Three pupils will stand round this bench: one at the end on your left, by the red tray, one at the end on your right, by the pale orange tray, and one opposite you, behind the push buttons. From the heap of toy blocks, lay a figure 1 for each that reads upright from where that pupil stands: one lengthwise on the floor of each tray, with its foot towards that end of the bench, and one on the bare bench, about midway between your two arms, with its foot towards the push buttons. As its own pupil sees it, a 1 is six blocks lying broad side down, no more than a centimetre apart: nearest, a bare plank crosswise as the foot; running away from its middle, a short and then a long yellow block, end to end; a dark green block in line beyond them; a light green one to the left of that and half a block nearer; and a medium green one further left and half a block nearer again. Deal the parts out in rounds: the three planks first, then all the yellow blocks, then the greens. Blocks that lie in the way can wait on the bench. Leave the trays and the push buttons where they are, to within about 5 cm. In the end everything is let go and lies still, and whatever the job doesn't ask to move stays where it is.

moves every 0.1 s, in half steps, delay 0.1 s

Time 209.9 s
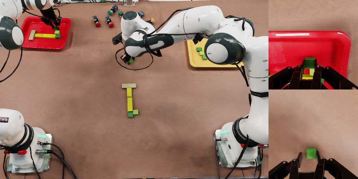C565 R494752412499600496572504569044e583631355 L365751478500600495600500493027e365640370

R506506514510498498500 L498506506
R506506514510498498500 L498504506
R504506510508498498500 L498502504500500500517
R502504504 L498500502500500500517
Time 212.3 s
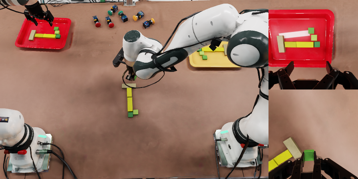C565 R500745376500600500542500591027e589610341 L364719454500600499600500493088e365605345

R534478411500464500490 L505494462
R534480411500464500490 L507498470
R534480411500464502490 L507498472
R534480413500464502490 L507496474
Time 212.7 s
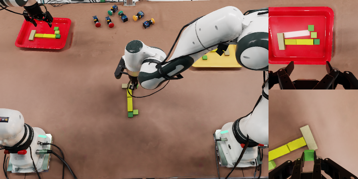C565 R502745363500600499529500596027e591606337 L364719453500600499600500493088e365603343

R534480413502464500490 L505496472
R534480415502462500490 L505500472
R532480417502464500490 L502504478
R530482421502466500490 L500508486
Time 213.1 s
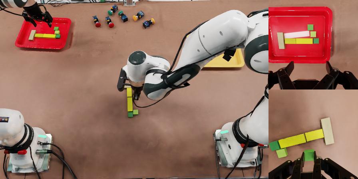C565 R505745350500600499513501599027e592602333 L365718450500600500600500493088e365601341

R525482445502474500490 L500508496
R523486455502478502490 L500506502
R519488462502482502490 L500504506
R517490466504484502490 L500502506
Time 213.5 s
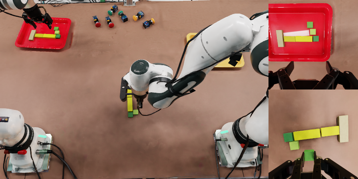C565 R507746341500600498504502600027e593600330 L365718449500600500600500493088e365601340

R515490468504486500490 L500502506
R511488472504488500490 L500502506
R508488478504490500490 L500502506
R506490484504492500490 L500502506
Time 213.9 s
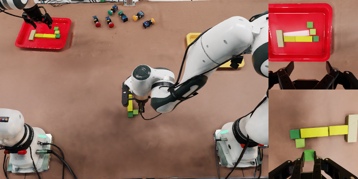C565 R509747336500600499499501600027e593600329 L365718449500600500600500493088e365601340

R506494488502494500490 L500502506
R506496488 L500502506
R506496490 L500502506
R504494492 L500502506
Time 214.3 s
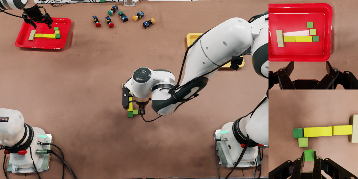C565 R510748334501600499497501600027e593600329 L365718449500600500600500493088e365601340

R502494496 L500502506
R500492498 L500502506
R500490500 L500502504
R500490500
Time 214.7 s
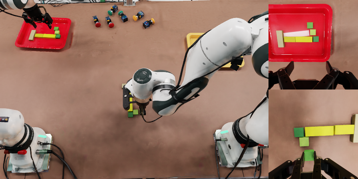C565 R510748334501600499497502600027e593600328 L365718449500600500600500493088e365601340

R500490500
R500490500
R500492500
R500492500
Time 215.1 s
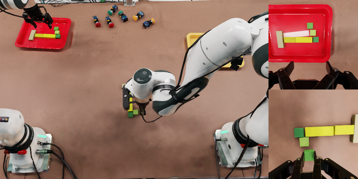C565 R509748334500600499496501600027e593600328 L365719450500600500600500493088e365601341

R502492500
R502494500
R504498498
hold
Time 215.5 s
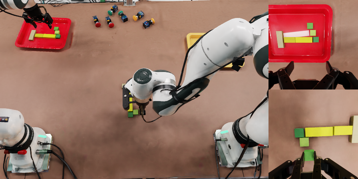C565 R510747334500600500496500600027e593599328 L365719450500600500600500493088e365601341

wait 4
R498504500
R496506500500500502490
R496512500
R496518498
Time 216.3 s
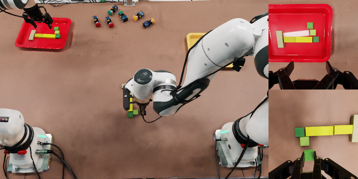C565 R510747334500600500496500600027e593599327 L365719449500600500600500493088e365601341

R494524498
R490528498
R488530500
R486532498
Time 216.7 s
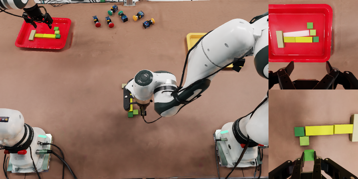C565 R510748334500600501496499600027e593599327 L365719449500600500600500493088e365601341

R486530498
R486528498
R486526498
R486524498
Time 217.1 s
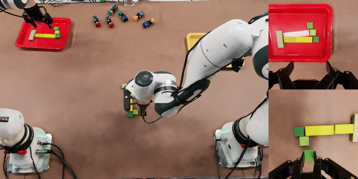C565 R510749334500600501496499600027e592600328 L365719449500600500600500493088e365601341

R486524498
R486522498
R488516500
R488508502
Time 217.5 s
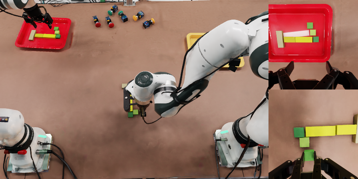C565 R510751333499600500496500600027e591601329 L365719449500600500600500493088e365601341

R492500502500500500517
R496496502502500500517
R502492502502500500517
R504492500502500500510
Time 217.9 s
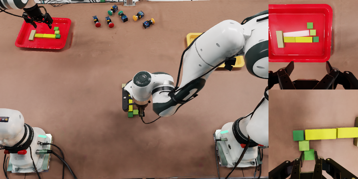C565 R508752333499600499496501600044e590602330 L365719449500600500600500493088e365601341

R516482498500500496500
R526472497500500492500
R536446493500500492500
R546420491500500494500
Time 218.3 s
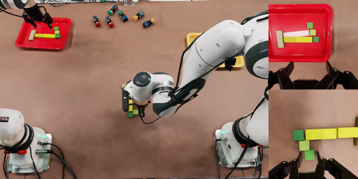C565 R509752333500600499497501600044e591601329 L365719449500600500600500493088e365601341

R552404489500500498524
R564400491502498500524
R580408492504498500540
R588416490506496500529
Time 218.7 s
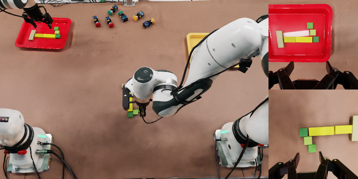C565 R511740331498600497498503600069e598595322 L365718449500600500600500493088e365601341

R598426488506496498519
R602430488506496496505
R604434488506498494500
R604434490506498496500
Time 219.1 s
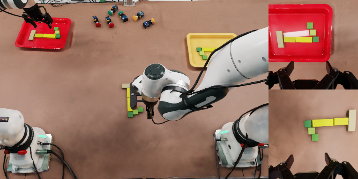C565 R520731328498600497498503600087e608589307 L365718449500600500600500493088e365601341

R600436490506498496500
R598436486506496498500
R586444488506496498500
R574450490
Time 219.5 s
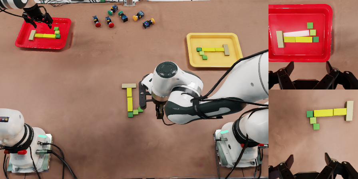C565 R530723326500600499497501600087e618586292 L365718449500600500600500493088e365601341

R556466493
R540480495
R530490497
R524496495
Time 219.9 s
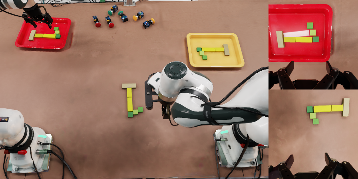C565 R535719326500600502497498600087e624586284 L365718449500600500600500493088e365601341

R522496494
R520496494
R518494496
R514494498
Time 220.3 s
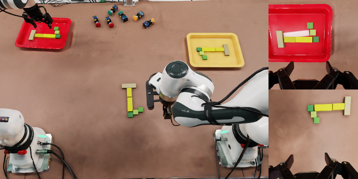C565 R536719325500600500497500600087e625587283 L365718449500600500600500493088e365601341

R508494500
R504496500
hold
hold
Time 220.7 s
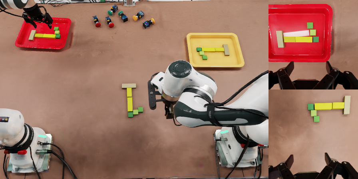C565 R538718325500600501496499600087e627587281 L365719449500600500600500493088e365601341

hold
R498504498
R498504498
R498502498
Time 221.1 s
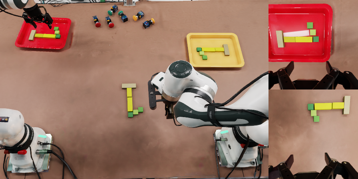C565 R538718325500600501496499600087e627587280 L365719449500600500600500493088e365601341

R498502498
R498502498
R498502498
R498502498
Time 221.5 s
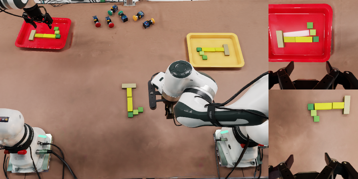C565 R538718325500600501496499600087e627587280 L365719449500600499600500493088e365601341

R498502500
R496502500
R496502500
R496502500
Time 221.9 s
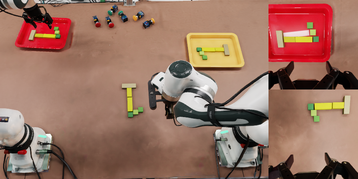C565 R538718325500600501496499600087e627587280 L365719449500600500600500493088e365601341

R496502500
R496502500
R496502500
R496502500
R496502500
done
